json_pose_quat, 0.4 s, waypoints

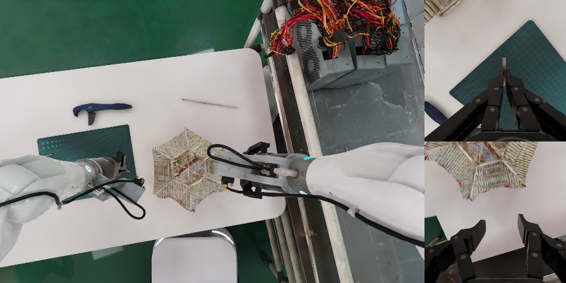R 434 -119 230, 2 21 -98, 99 -17 -1, 42. L 429 217 82, 3 -4 -100, -83 55 -5, 3. Camera 452 1 865, 7 -7 -100, -1 -100 7
{"right": {"position": [0.434, -0.119, 0.230], "rotation": [0.073, -0.761, -0.641, -0.076], "gripper": 0.042}, "left": {"position": [0.429, 0.217, 0.082], "rotation": [0.002, -0.471, 0.882, -0.025], "gripper": 0.003}}

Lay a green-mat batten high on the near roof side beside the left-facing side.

{"right": {"position": [0.440, -0.209, 0.300], "rotation": [0.052, -0.847, -0.523, -0.076], "gripper": 0.034}, "left": {"position": [0.411, 0.183, 0.142], "rotation": [-0.015, -0.484, 0.875, -0.018], "gripper": 0.001}}
